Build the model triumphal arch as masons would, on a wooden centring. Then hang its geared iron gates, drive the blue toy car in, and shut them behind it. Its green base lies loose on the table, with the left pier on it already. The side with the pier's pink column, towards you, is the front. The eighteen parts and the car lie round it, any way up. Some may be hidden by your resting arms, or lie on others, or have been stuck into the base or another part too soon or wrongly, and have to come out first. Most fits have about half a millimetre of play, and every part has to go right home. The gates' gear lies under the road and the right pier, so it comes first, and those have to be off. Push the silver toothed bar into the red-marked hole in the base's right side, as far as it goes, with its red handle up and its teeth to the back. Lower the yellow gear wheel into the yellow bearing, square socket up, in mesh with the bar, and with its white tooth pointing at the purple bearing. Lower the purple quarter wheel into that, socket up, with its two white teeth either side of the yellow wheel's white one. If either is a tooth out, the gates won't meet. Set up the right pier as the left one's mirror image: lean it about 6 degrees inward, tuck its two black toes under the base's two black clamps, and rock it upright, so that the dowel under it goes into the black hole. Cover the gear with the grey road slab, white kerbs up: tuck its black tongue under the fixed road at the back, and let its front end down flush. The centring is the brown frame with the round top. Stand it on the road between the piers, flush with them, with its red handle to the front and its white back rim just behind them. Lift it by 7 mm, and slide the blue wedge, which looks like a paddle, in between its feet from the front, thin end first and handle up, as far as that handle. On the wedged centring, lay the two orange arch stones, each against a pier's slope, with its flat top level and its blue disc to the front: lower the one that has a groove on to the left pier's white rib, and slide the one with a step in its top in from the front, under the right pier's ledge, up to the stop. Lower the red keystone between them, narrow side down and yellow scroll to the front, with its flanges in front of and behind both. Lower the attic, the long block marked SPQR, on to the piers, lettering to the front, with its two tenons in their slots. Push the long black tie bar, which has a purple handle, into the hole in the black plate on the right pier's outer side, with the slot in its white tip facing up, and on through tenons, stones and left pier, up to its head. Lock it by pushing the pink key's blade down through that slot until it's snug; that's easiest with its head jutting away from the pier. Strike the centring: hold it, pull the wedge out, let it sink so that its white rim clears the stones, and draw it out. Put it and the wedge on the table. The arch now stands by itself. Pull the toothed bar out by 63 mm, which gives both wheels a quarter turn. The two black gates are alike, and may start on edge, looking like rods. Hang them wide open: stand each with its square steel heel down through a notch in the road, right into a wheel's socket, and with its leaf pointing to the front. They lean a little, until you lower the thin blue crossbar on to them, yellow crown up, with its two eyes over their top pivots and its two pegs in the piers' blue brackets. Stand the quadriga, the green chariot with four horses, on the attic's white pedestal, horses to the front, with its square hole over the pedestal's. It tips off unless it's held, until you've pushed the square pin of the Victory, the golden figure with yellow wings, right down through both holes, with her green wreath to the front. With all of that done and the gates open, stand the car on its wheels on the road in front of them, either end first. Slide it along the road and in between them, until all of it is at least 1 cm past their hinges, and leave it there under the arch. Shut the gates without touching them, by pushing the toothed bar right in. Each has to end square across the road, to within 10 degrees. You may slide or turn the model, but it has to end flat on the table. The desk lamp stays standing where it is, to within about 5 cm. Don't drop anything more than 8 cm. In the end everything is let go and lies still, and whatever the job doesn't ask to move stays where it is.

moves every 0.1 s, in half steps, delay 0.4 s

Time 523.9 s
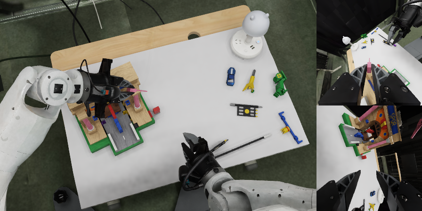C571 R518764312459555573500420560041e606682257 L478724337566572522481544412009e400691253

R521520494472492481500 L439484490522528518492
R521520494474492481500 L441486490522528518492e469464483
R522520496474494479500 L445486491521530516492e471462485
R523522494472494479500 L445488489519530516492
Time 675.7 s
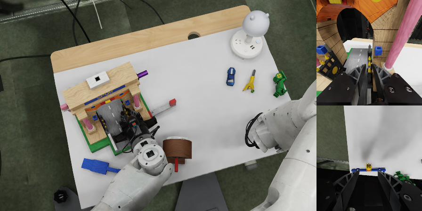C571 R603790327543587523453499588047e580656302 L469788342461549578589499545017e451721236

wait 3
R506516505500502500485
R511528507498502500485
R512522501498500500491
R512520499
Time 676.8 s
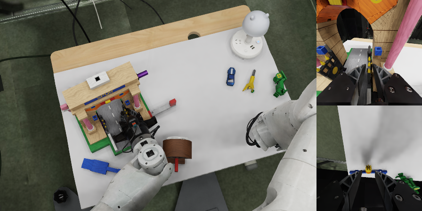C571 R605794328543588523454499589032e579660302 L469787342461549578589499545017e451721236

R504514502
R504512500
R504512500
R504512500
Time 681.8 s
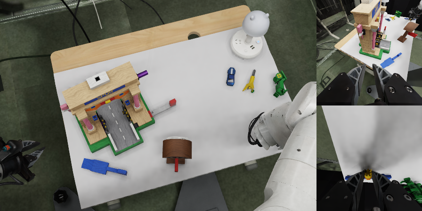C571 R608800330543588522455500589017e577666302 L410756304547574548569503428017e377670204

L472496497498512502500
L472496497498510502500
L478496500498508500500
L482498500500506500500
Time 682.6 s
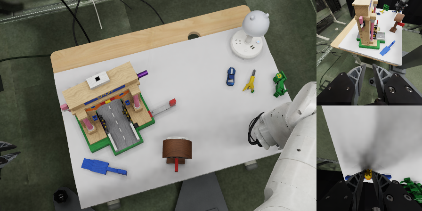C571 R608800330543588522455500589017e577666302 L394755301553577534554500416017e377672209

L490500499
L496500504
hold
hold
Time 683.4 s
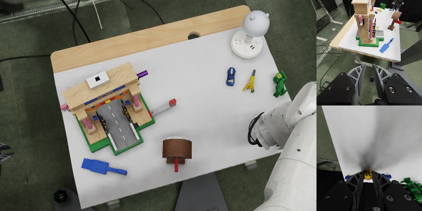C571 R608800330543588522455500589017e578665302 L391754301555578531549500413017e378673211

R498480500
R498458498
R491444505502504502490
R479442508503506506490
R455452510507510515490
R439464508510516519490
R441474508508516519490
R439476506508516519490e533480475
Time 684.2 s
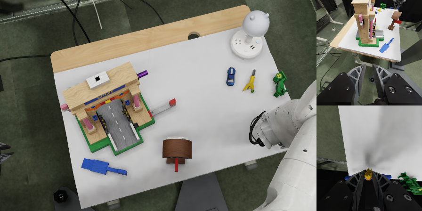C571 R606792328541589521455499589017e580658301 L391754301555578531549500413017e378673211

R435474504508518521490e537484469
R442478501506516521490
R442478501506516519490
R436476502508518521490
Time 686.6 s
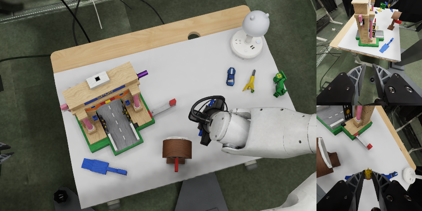C571 R530768331480588543536466587017e596658287 L391754301555578531549500413017e378673211

R433502488502514520490
R439504486500510516490
R437500490504510518490
R430500493506514521490
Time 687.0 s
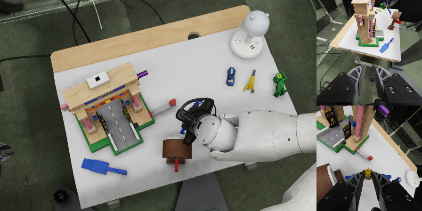C571 R519766332473583549548468581017e593661290 L391754301555578531549500413017e378673211

R439502490502512516490
R435504488502512518490e469546511
R428502493506514521490e463554509
R439508486502510516490
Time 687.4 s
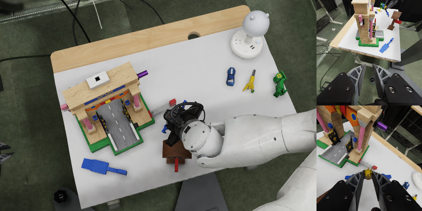C571 R506765332467576555561472574017e588667294 L391754301555578531549500413017e378673211

R437508486502510518490
R430502495504516520490
R437504490502512516490
R431504487504510518490
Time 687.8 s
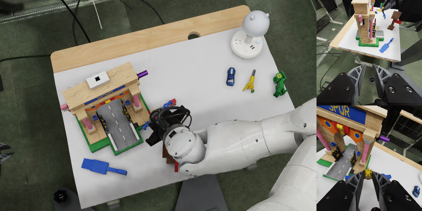C571 R493764332463569562572478566017e581675297 L391754301555578531549500413017e378673211

R426502493506514521490e449560491
R433504490504510518490e455556488
R439510486502510518490
R444508495502512516490
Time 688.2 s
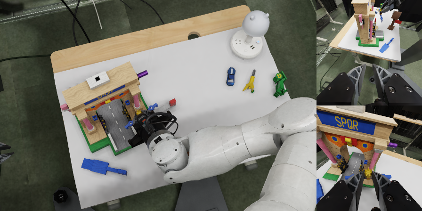C571 R481764332461561569581487557017e572683298 L391754301555578531549500413017e378673211

R442504497503510514490
R455506504503504508490
R467506511502502504490
R476502516
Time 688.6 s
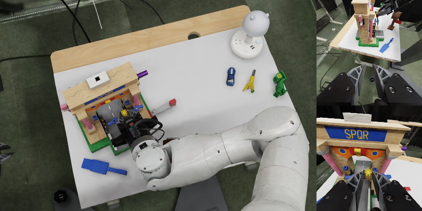C571 R468763333461552576588497547017e562693297 L391754301555578531549500413017e378673211

R485502509
R489502507e499508494
R491502509e499508494
R493506507
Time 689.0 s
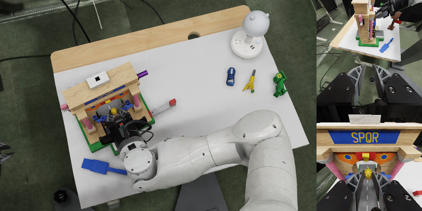C571 R462764335461549578590500545017e556697296 L391754301555578531549500413017e378673211

R493506507
R491502509
R491502509
R491500509
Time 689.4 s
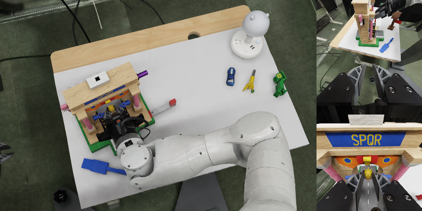C571 R460764337461549578590500545017e555698296 L391754301555578531549500413017e378673211

R493500505
R496500502
hold
hold
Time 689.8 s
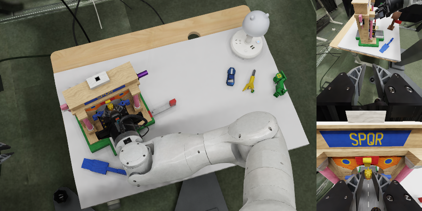C571 R460765338461549578590500545017e554698296 L391754301555578531549500413017e378673211

R498504500
R498510498
R498508498
R498508498498500498490
R498508498
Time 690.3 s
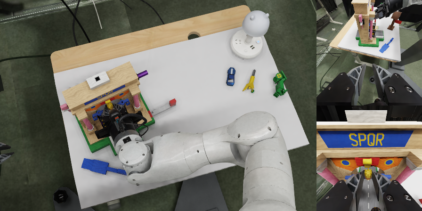C571 R459765339461549578589500545017e554698296 L391754301555578531549500413017e378673211

R498510500
R498512500
R500508498
R500504496
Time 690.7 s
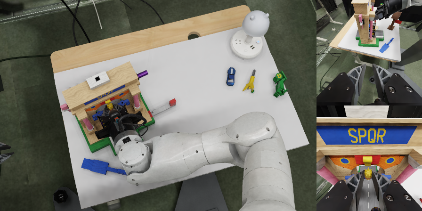C571 R459767339461550578589500545017e553698296 L391754301555578531549500413017e378673211

R500504496
R500504496
R500502496
R500502496
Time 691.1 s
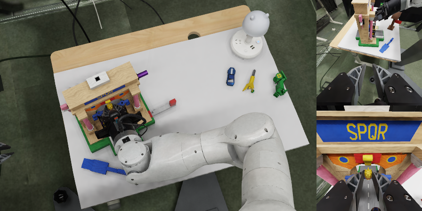C571 R459768339462550578590500545017e552699295 L391754301555578531549500413017e378673211

R500504498
R500504498
R500502496
R500502496
R500502498
R500502498
R500502496
R500508498
R500512498
R500516498
R500514498
R500510498
R500506498
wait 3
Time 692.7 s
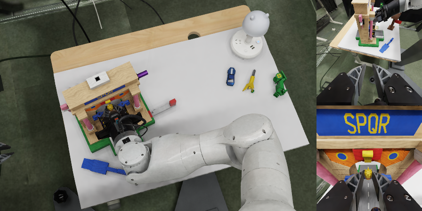C571 R459770339462550578590500545017e552700295 L391754301555578531549500413017e378673211

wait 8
R500504498500498500514
R500504498500498500513
R502504498500500500510
hold
hold
hold
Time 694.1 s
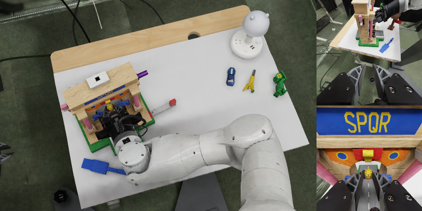C571 R458770339461550578589500545023e552700295 L391754301555578531549500413017e378673211

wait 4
R507492487
R512484475
R528476462498494496500
R542470458499490492500
R557484487500482484500
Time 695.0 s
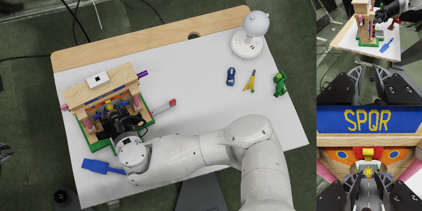C571 R459771339461549578589500545028e553700295 L391754301555578531549500413017e378673211

R561500514500474478500
R569504533502474476505e570454503
R567502534502474476505e567456496
R569506533500474474505
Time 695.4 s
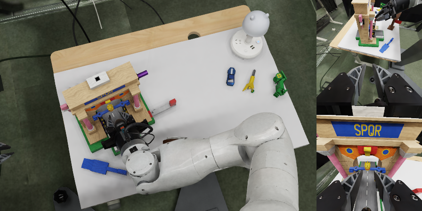C571 R465767331459552575586496550028e560697295 L391754301555578531549500413017e378673211

R569504533500474474500
R567502534502474476500
R565502536502474476500
R565502534502474474500
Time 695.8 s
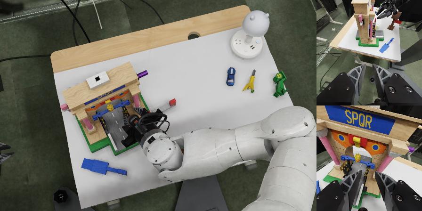C571 R476769334454560565572483567033e572688296 L391754301555578531549500413017e378673211

R565500536502474476500e535464489
R565502536502472476506e533468487
R569506535502474474506
R567504532502474474505
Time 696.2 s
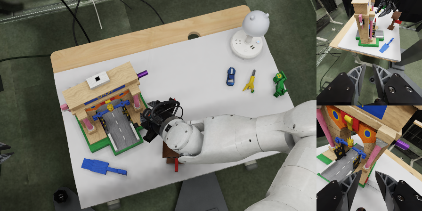C571 R489771338453569555552471580035e580678296 L391754301555578531549500413017e378673211

R563500534502474476500
R563502536502474476500
R563502534502474474500
R561502534502474476505
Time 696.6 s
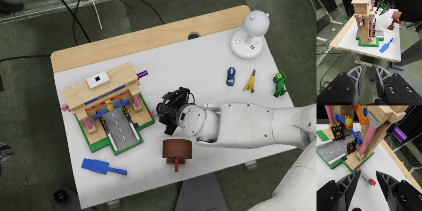C571 R503773344455578544525463590041e586671294 L391754301555578531549500413017e378673211

R559500534500472476505
R561502532500472474505e502490500
R557500534502472476500e502494500
R560508528500474478500
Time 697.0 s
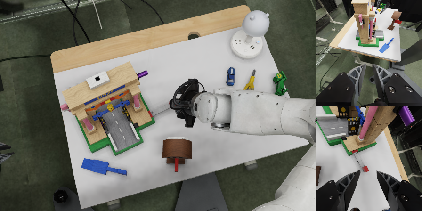C571 R514775348461584537502461592043e587666295 L391754301555578531549500413017e378673211

R564510526500474474500
R557504530502472474500
R553502529502472476500
R557504530500472476500
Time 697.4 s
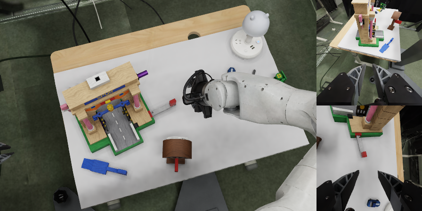C571 R526777353469591529476463590048e587664295 L391754301555578531549500413017e378673211

R555504529500472476500
R555504529500472474500
R556506527500472474500e487506509
R556506527500470476500e489510507
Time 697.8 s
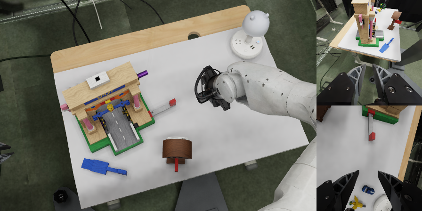C571 R540779358481595525452469582048e585662297 L391754301555578531549500413017e378673211

R558510522500472476500
R560512522500472474500
R556510523498472476500
R554508525500472476500
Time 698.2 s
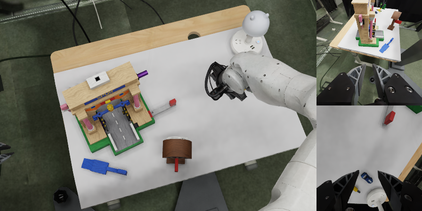C571 R552780364494597522431480569048e582661300 L391754301555578531549500413017e378673211

R554508527500472474500
R550510523500474476500
R542510522500478480500
R533510515499482486500
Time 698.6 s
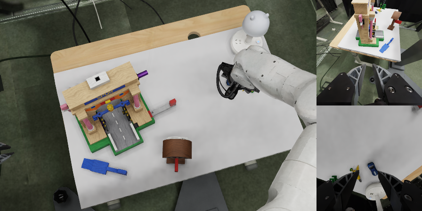C571 R565782368507597522416494553048e579663301 L391754301555578531549500413017e378673211

R521514512499488490500e492520501
R513518507499492494500
R510520503
R508516503500496498500
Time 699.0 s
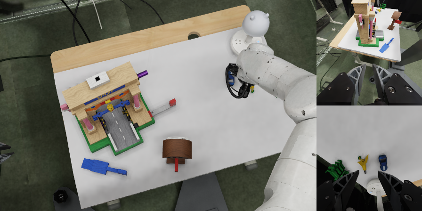C571 R575784372518595524408508538048e575665303 L391754301555578531549500413017e378673211

R506512505
R504512504500496496500
R504510504
R502510502
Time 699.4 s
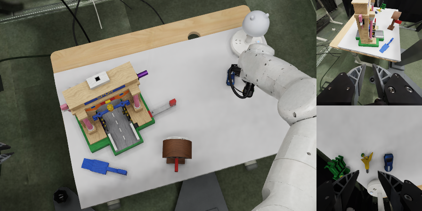C571 R579787374520595525406511533048e573668303 L391754301555578531549500413017e378673211

R504510502500498498500
R502506502
R496504500
R496500502
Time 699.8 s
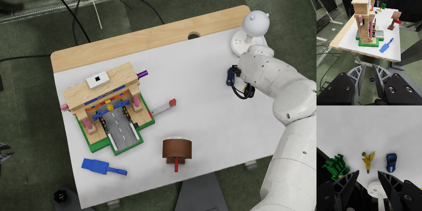C571 R580788375521594526406513531048e571671304 L391754301555578531549500413017e378673211

hold
R500514504500498502480
R503528508500498502480
R505534507500500502489
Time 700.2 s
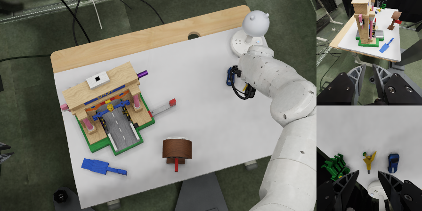C571 R581789376522594526406514531048e571672304 L391754301555578531549500413017e378673211

R500534504
R500526502
R498522500
R496518502
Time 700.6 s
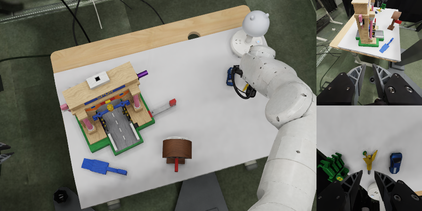C571 R582792377521594526405513530029e569675304 L391754301555578531549500413017e378673211

R496516502
R496514502
R496510500
R494510499
